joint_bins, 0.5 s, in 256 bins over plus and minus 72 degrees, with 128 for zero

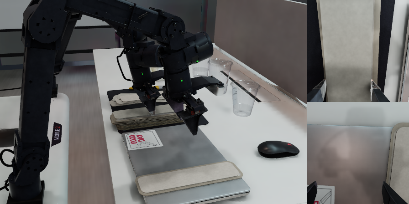R joints 13 100 82 -55 3 9, 375 -215 106, 24 2 -97, 9 -100 0, 80. L joints -47 120 95 -55 -13 -50, 327 7 51, 24 2 -97, 7 -100 -1, 56. Camera 143 -899 475, 19 90 -40, 98 -21 0

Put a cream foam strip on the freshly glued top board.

128 128 128 128 128 128 230 128 128 128 128 129 128 195
